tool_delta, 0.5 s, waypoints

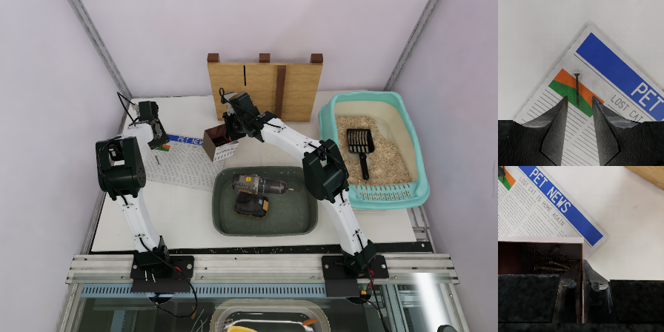R -104 828 633, -56 65 52, 80 25 55, 3. L -392 915 661, -27 81 53, 88 -2 48, 28. Camera 949, -3 86 51, 100 3 0

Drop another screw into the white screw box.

R500500500500500500497 L493497518503501501501
